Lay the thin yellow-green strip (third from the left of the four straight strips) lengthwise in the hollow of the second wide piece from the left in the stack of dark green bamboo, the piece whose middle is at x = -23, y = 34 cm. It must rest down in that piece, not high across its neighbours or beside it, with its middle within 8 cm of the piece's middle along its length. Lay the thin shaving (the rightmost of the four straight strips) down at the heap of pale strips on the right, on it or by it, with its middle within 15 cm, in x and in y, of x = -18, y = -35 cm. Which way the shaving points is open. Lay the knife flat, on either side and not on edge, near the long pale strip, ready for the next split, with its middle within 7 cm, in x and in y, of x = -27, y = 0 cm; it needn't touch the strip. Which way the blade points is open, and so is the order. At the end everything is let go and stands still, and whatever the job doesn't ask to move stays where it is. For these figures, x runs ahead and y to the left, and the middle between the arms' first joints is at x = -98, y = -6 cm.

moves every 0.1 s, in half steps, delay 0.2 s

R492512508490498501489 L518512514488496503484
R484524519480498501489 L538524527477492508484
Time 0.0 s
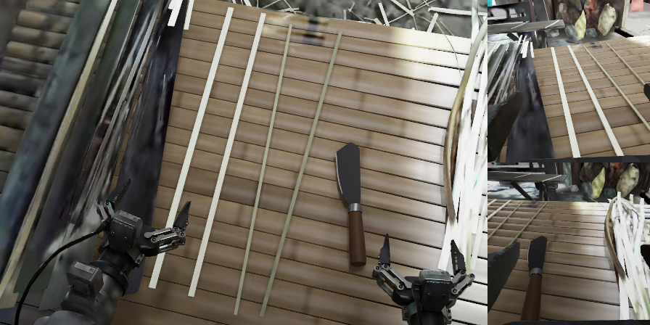C564 R561763352506528596600497494101e543756188 L466763375535523591593501464100e407755219

R479522528482498501481e548504541 L558518539479494506472e523518585
R477522529485496500486e556500539 L561520542481496505481e514514591
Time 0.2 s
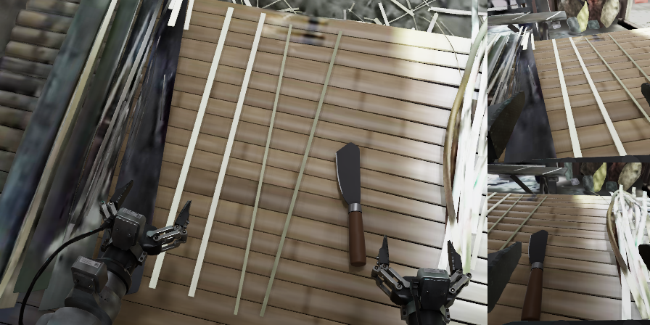C564 R560766353505533594600497495096e544757190 L467766377532530590594501467093e408757222

R478530525485496498491 L553524538483498507488
R478530526484498500487 L555524537483496507481
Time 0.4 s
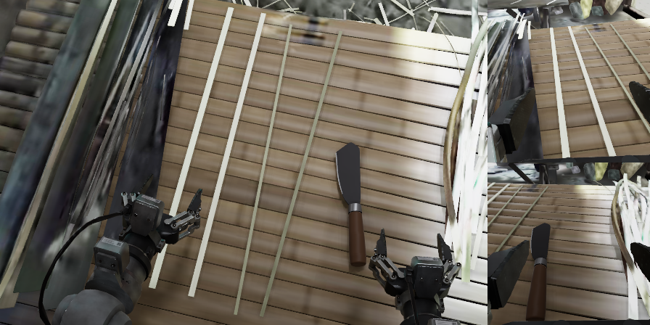C564 R558768355505539592600498496085e548757194 L472769380529538588595500469077e412758230

R477530529484498500489e531502548 L556528539481494507483e447478636
R479526528485498500492e541496545 L554526540484498508488
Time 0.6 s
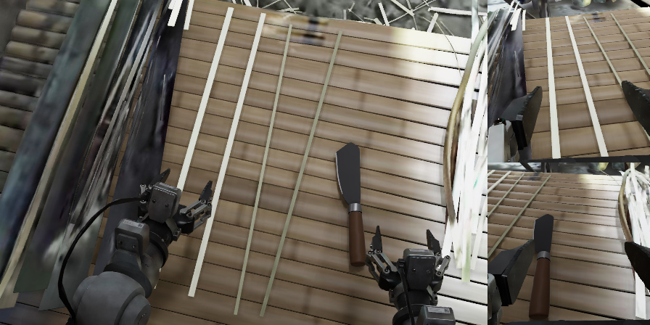C564 R556772358504545589600497497078e551757198 L477772384526544586596500471068e412759239

R479530524485496500486 L554524540486498510480
R476530527484496500488 L554530540482496509483
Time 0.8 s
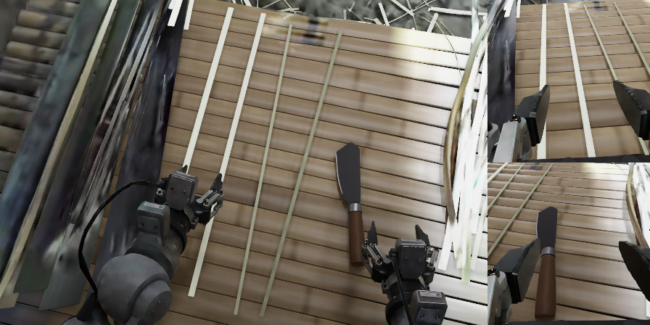C564 R554775360503550587600497498070e554758203 L482775388524551583596499473055e409757252

R482530525483496498491e616456562 L551526538484496508488e515464612
R478528526485496498489 L547524544486496510484
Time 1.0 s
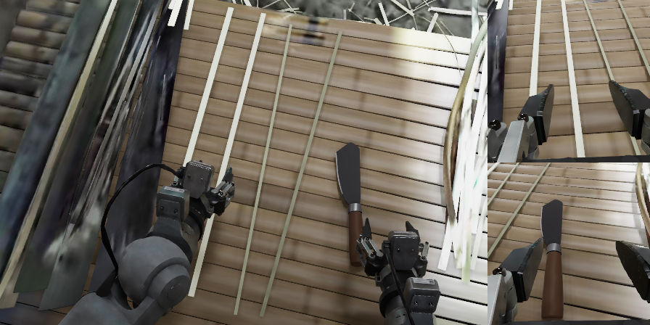C564 R552778362502554584600499498063e562756208 L487779391521557580597499475045e408754263

R478530526485496498491 L548528541484496508486
R479528524485496498493e555462566 L547526537483496507490e545462583
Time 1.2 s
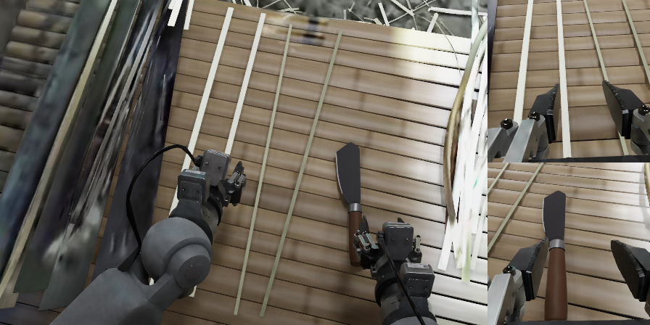C564 R550781365501559581600499499057e573751214 L492782395518562576597501476036e410751274

R492516517491498498500e543468545 L526514526491496506500e520466561
R493512514493498498500 L520510522493498506500
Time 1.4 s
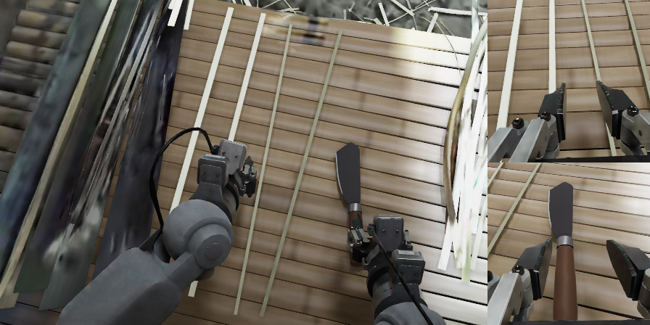C564 R547784367500564577600499501050e578748220 L497785398516567572597501478026e414748282

R492516510491498498500 L522514519491498504500
R491514513494498500500 L522512519492496502500
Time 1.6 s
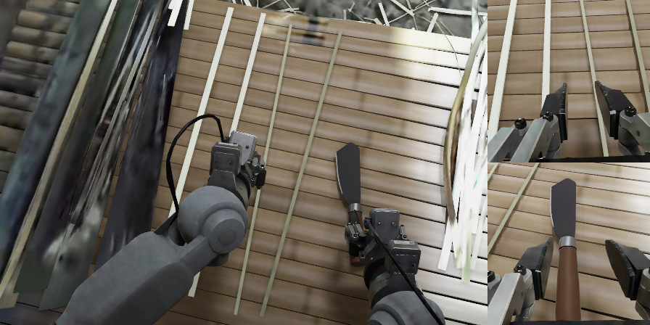C564 R546786368500566575600498501049e581745225 L500787400514570571598502479025e417745287

R494512510496500499500 L517512516492496502500e511468543
R496512507494500500500e522478527 L512510513495498503500e498462546
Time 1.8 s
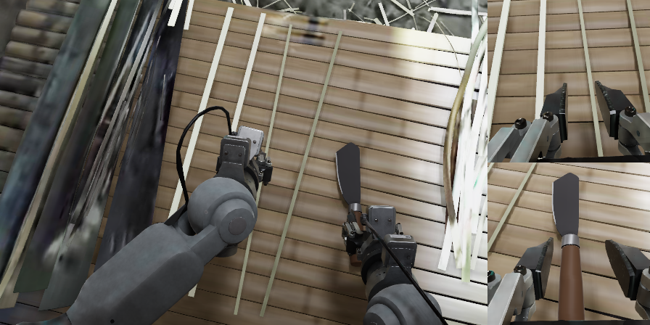C564 R545787369500568574600498502049e582745227 L502788402513572568598503479025e420743290

R493508506e528472528 L505502517500500506500
R502504508498500499500 L507506511497500503500
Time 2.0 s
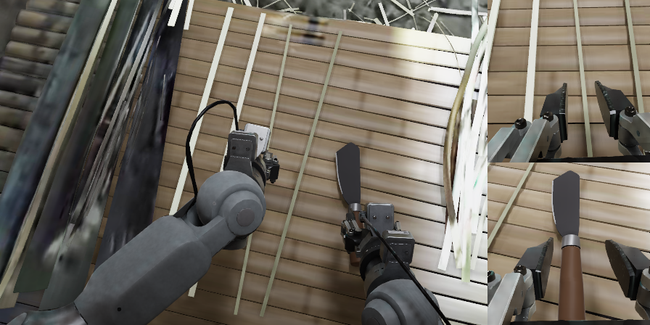C564 R544789370499569572600499502049e583743229 L505790403512574566598502480025e422741294

R497508505496500499500 L508508508494498502500e504474530
R495508505e519478524 L511506510e501466535
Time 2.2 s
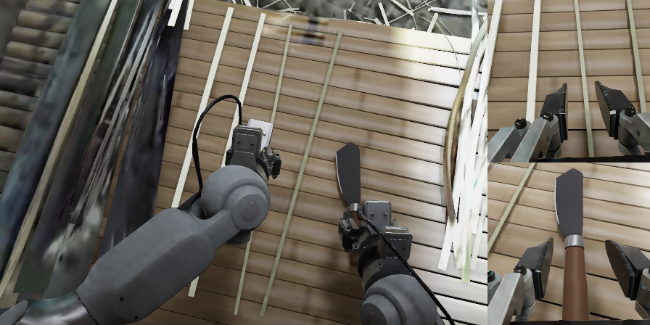C564 R544789371499570571600499502049e585741232 L505790404511574566598503480025e422738297

R495506505498498501500e528468526 L504500514499498504500
R505502503 L500502506
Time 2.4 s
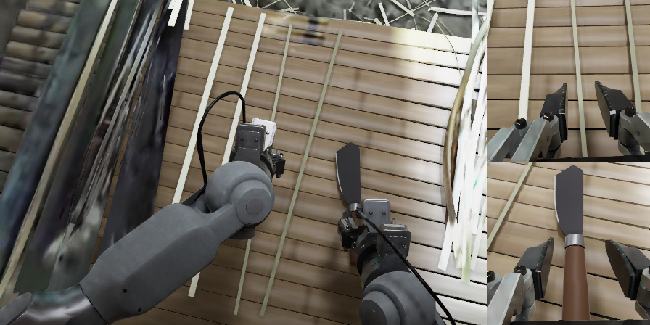C564 R543790371499571570600499502049e586740233 L507791404511576564598502481025e423736299

Le498490509
Le493492506
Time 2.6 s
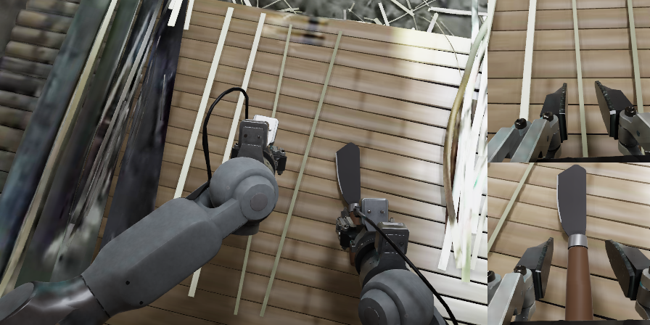C564 R543790371499571570600499503049e589738235 L507791406509576564598503482025e423734301

L495500503
hold
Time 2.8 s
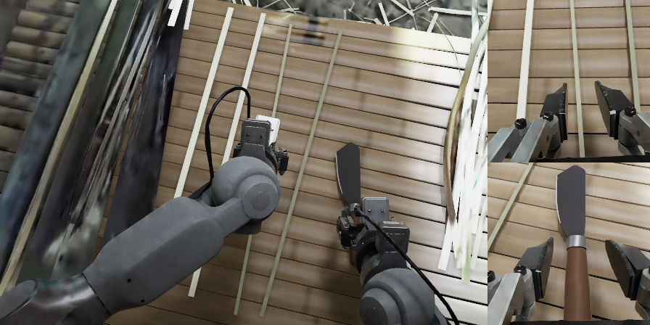C564 R544790372499571570600498503049e589737236 L507791405510577564598503481025e424733302

hold
hold
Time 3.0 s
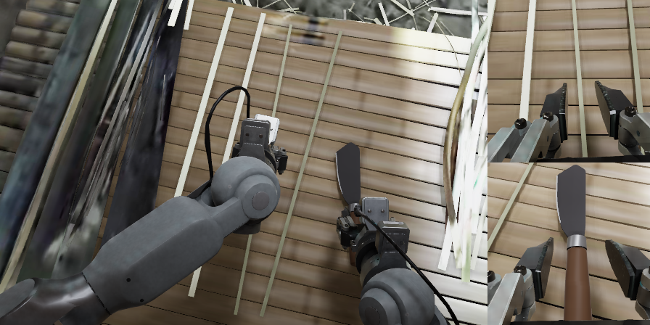C564 R543790371499571570600499503049e589737236 L507791406509576564598504482025e423733302

hold
hold
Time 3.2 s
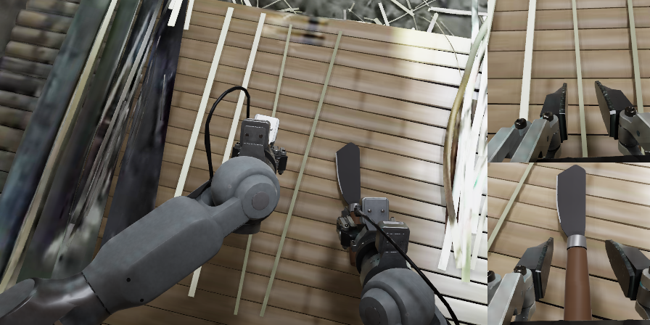C564 R543790371499571570600499503049e589737236 L507791406509576564598504482025e423733302

R498528507 L501528504
R498556515 L504558509
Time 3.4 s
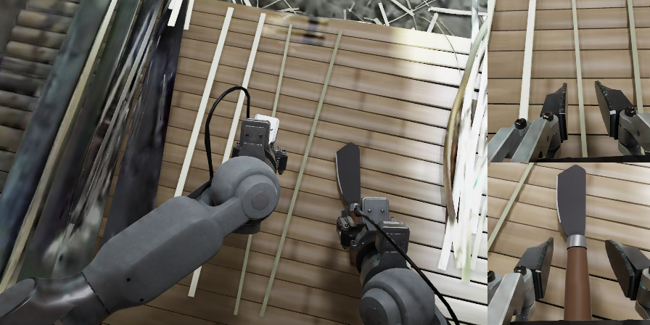C564 R543790371499571570600499503049e589737236 L507791406509576564598504482025e423733302

R498568515 L504572507
R503542510e511482524 L502550501e498480517
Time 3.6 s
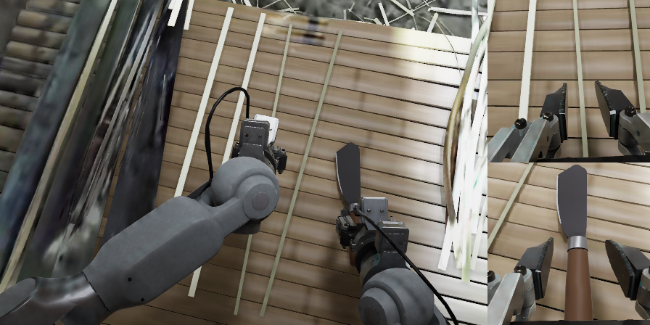C564 R543793373498571570600499503049e588737236 L507794407509576564598503482025e424733302

R502518506e521472523 L500524500e490474523
R506514507 L500512508
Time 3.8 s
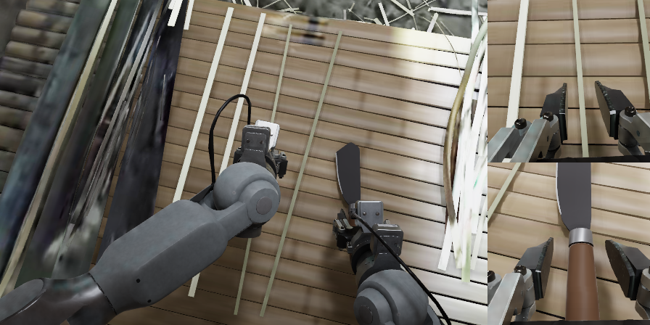C564 R542799374498572570600499503049e588737238 L508801407509577564598503482025e425733303

R500524506 L503524505
R499518502498498499460 L502522499500502500476
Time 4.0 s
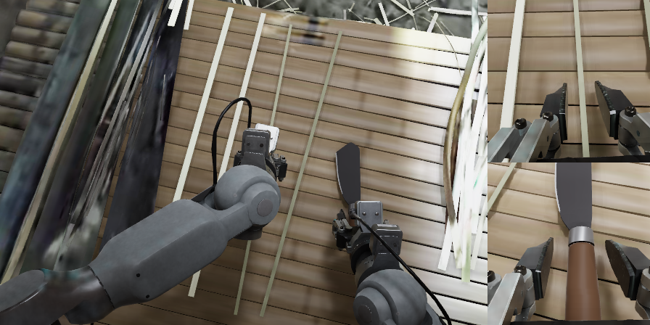C564 R543801375498571570600499503049e589735240 L507803408509576564598503482025e424731305

R501506502500498500460e504492509 L503510497500502500476e497492505
R501498504502500499463e506492507 L503502497500502500485e496492507
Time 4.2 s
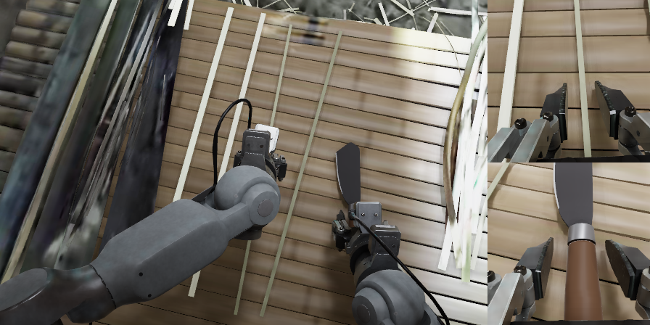C564 R543803375498572570600499504044e589735240 L507805408509576564598504482020e425730305

R502500501500500500474
R502500499500502500474
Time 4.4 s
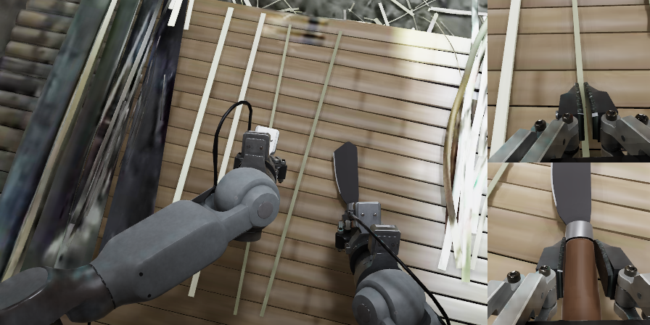C564 R543803375498572570600499504027e590734241 L508805408509576564598504482005e425730305

R502498499500500500474
R500494500 L502496499
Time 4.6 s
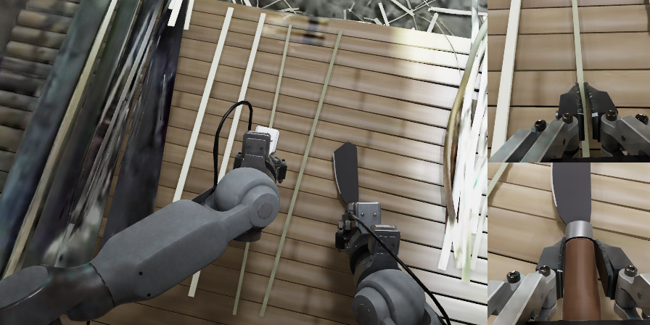C564 R543804375498572570600499504027e590734241 L507805408509576564598504481005e425729306

R498488501 L502490499
R497462503 L498464501
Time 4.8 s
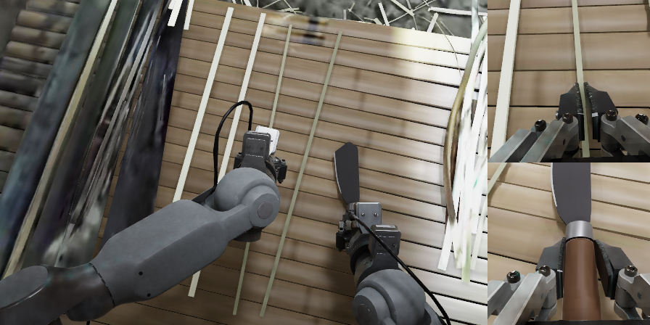C564 R543804375498572570600499504027e590734241 L508805408509576564598504481005e424729306

R496438507e519472516 L495440503e478470520
R486420516e519468526 L489428511e470462527
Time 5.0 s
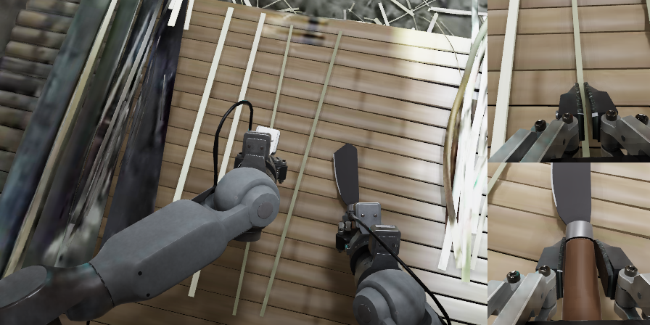C564 R543803374498573569600499504027e591733241 L508804407509577564598504481005e424729306

R476422519 L480430518
R476454512 L486460510
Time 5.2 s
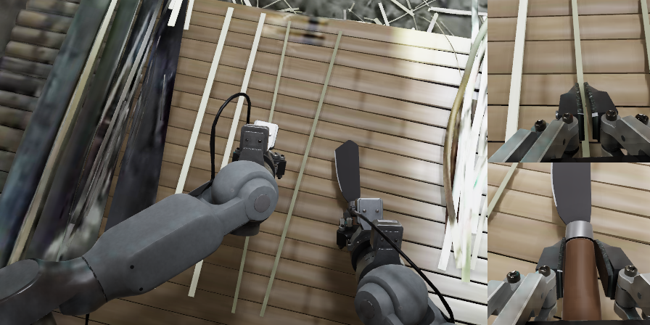C564 R543797375498573569600499504027e592731243 L507798408509577563598503481005e421726308

R487478507 L497484503
R499492502
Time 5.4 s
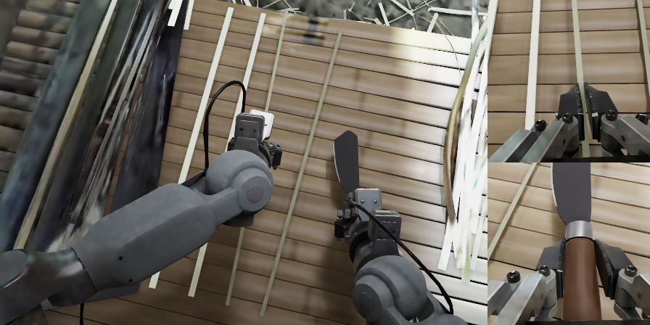C564 R541791376498572569600499504027e593730244 L505793409509576564598504481005e419724309

R499494502
R499494502
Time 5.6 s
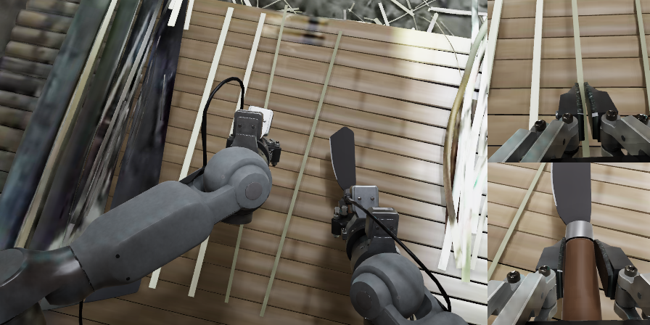C564 R540790376498572569600499504027e593730245 L505791410510576564598504481005e418723310

R501494502
R499494502
R501496504
R501496502
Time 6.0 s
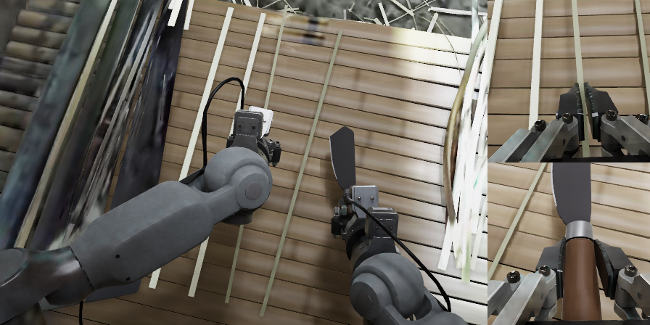C564 R540790376498572569600499504027e593729245 L505791409510576564598504481005e418723310

hold
hold
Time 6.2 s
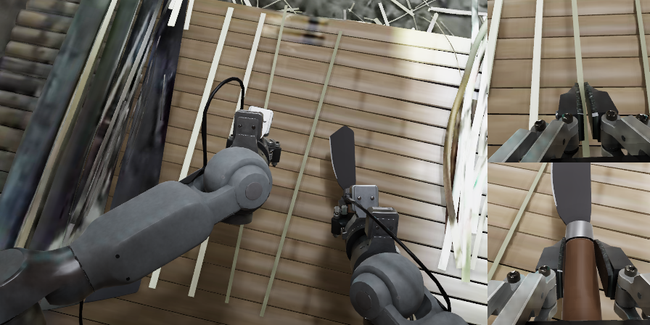C564 R540790376498572569600499504027e593729245 L505791409510576564598504481005e418723310

hold
hold
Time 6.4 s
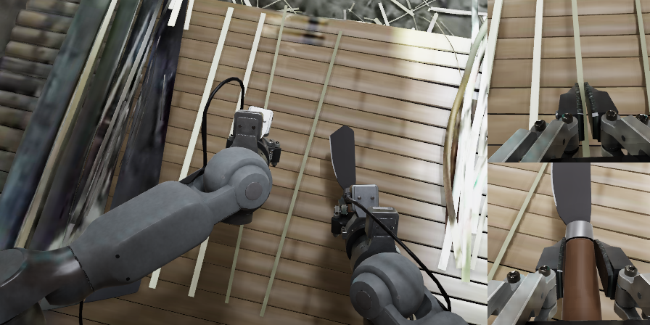C564 R540790376498572569600499504027e592730245 L505791409510576564598504481005e418723310

R474498513500506500490 L473496509
R447498526500512500490 L445494521
R420498534501508502490 L431492529
R428500533500506500490e454502562 L437488527e453468508
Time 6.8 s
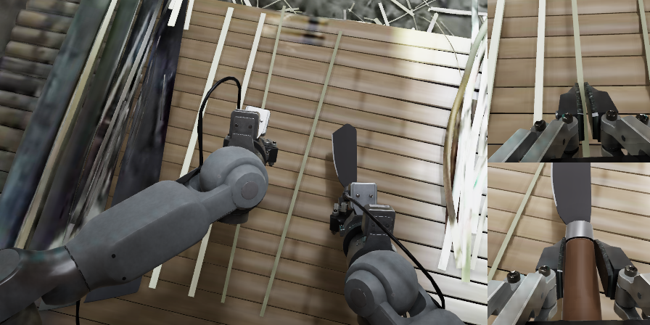C564 R538789378501572570600498501027e590731248 L501791410509576564598504481005e416723309

R438502531499508498490e459492565 L443484526e453462510
R456500522 L460486521
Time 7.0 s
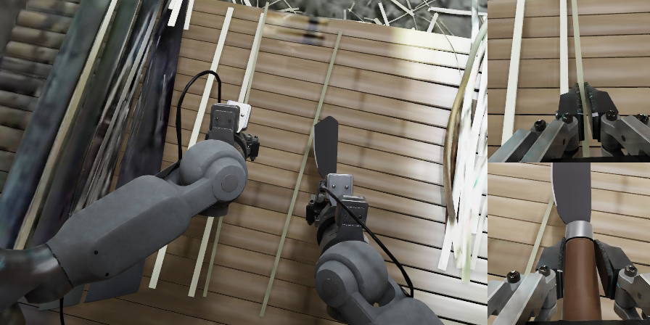C564 R529789382502572570600499498027e583734253 L494791413509577563598504481005e411721309

R450500522500504500490 L461490518500500500496
R451504525498508499490 L453492519
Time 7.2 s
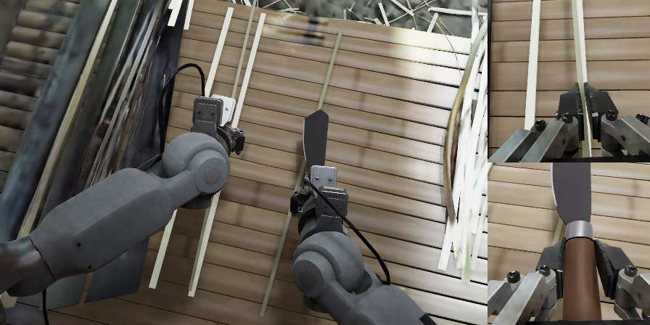C564 R524788385504571570600499495027e580733259 L488790415509577564598504481005e407718310

R427500530498506501490e442494555 L433490528e458464505
R452502521e468484544 L456492520e471464508
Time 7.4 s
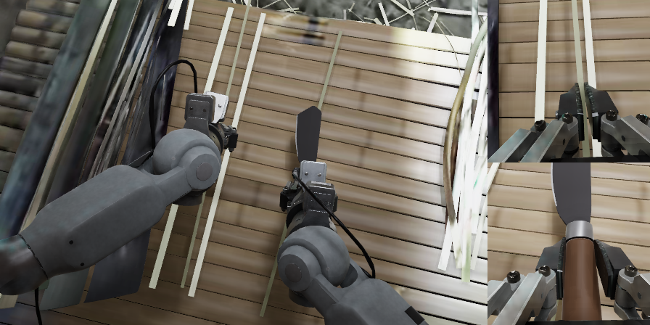C564 R520788387506572570600498492027e575733262 L485790416510577563598504481005e404716310

R461510523501504498490 L456490522
R453520527499508498490 L450494522500502500496
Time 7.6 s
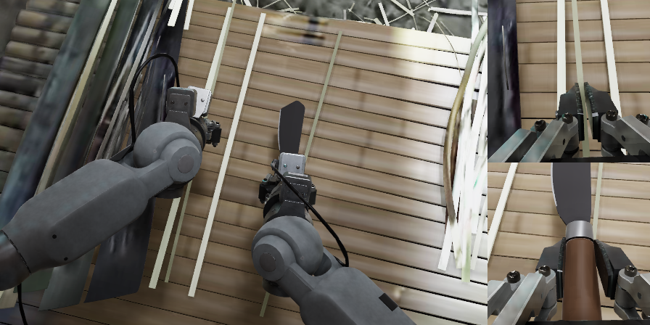C564 R512788390507572569600500491027e570733267 L478790418509577563598504481005e400713310

R429524527498506499490 L431492529
R460514519 L456494520
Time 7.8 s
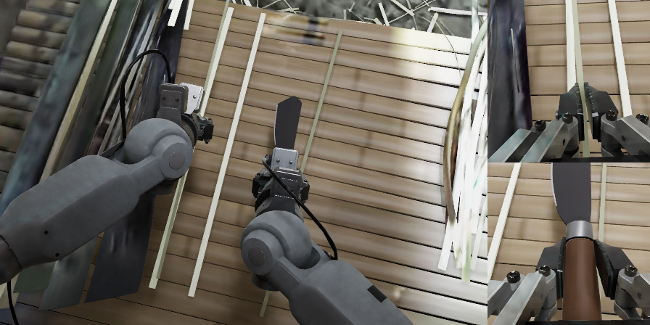C564 R509789392509572569599499488027e566733271 L475789420510577563598504480005e398711311

R492512508499504498490e486488518 L458494519e480470503
R505512503501508498490e495486514 L448496522e474464505
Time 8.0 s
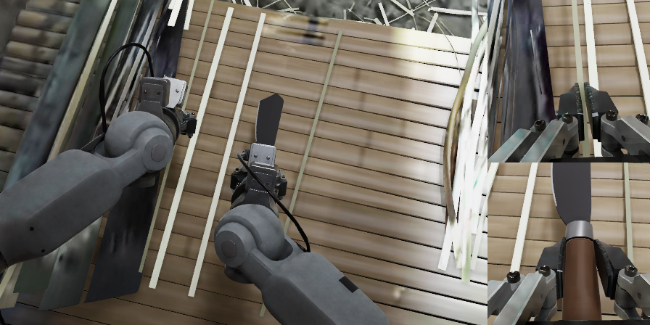C564 R502790395510572569599500487027e559733274 L468789422509577563598504481005e395709310

R498510501499506498490 L424492533
R488520501 L452496521500500500496
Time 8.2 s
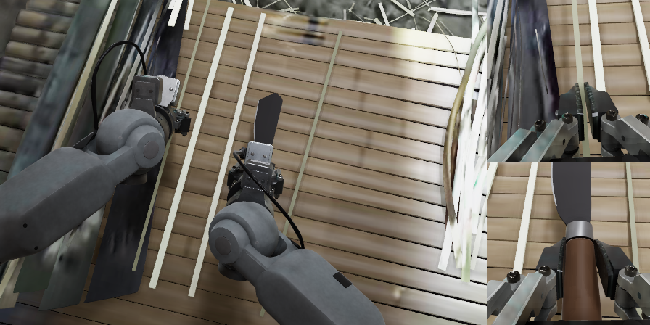C564 R502791396512572569599499484027e558732276 L465789423510577562598503480005e393707310

R489528505 L480498511
R490552503 L492496508
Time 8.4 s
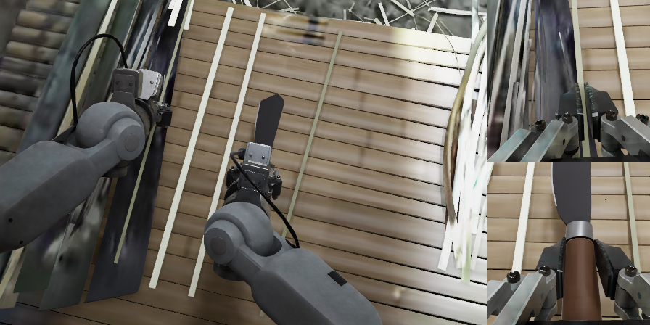C564 R501792396513572568598499482027e556731277 L458789426510577563598504480005e390704310

R494574500 L487496507e496474509
R498560494 L489496507e497470511
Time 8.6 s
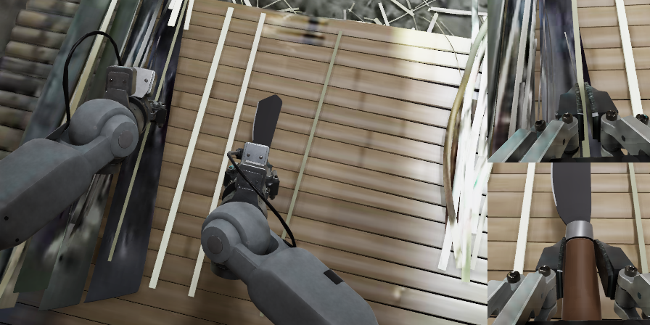C564 R500795397513572569598500482027e555732277 L456789426510578562598503480005e389704310

R503528495499500496518 L484494510501502502496
R498504501501500498518 L484496510
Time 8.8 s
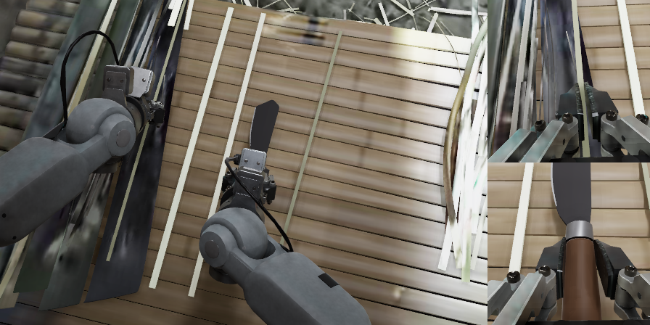C564 R500801397513572568598500482027e553733277 L455789427510578562598503480005e389702310

R493502498500498500516e505488511 L473496513
R499508496498498499506e507486511 L469496514
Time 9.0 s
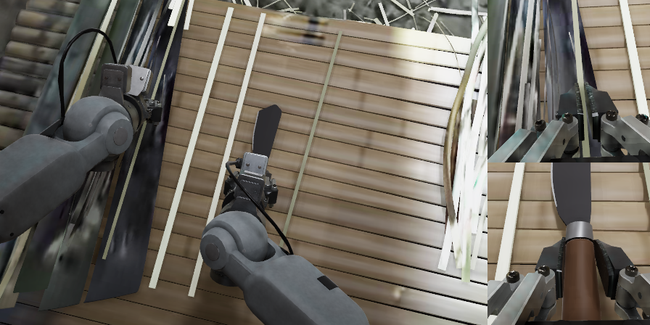C564 R500802397514572568598499482033e553733277 L454789427511578562598503479005e388700311

R503490497 L463496516e493478504
R499476496 L461498517e493476504
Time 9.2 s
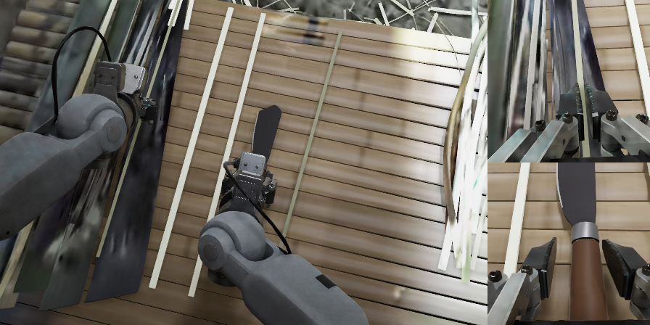C564 R500802397513572569598499482043e553732277 L451789428511578562598503479005e388699311

R506450500499502502500 L452496521
R518436504497504503500 L446498524
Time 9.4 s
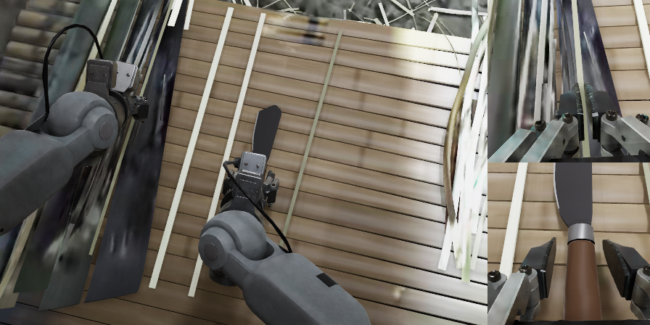C564 R500801396514572568598498482044e553731278 L448789429511578562598503479005e387698311

R542454512497506503487 L443498526
R555480514499504502487 L446500523
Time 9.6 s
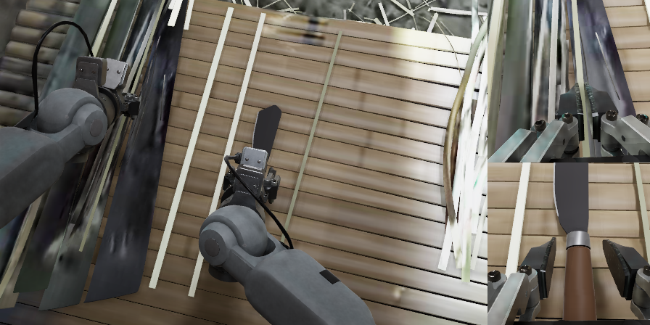C564 R502796396514573567598498481044e555730278 L444789431511578562598503479005e386696311

R563498510496504501490 L455500518
R534500503 L472498512
